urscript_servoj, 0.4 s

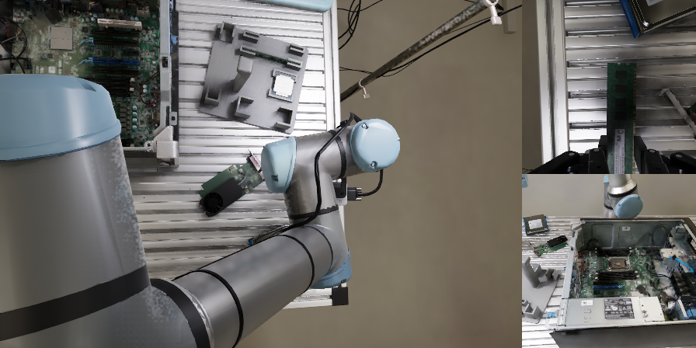R joints 11 -72 117 -136 -89 -76, 470 227 43, 0 0 -100, -100 6 0, 30. Camera 197 149 867, 20 7 -98, 98 -3 20
servoj([0.1895, -1.2522, 2.0485, -2.3694, -1.5592, -1.3247])
rq_move(167)

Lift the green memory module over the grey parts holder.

servoj([0.3673, -1.4471, 2.0744, -2.2057, -1.5587, -1.7609])
rq_move(255)
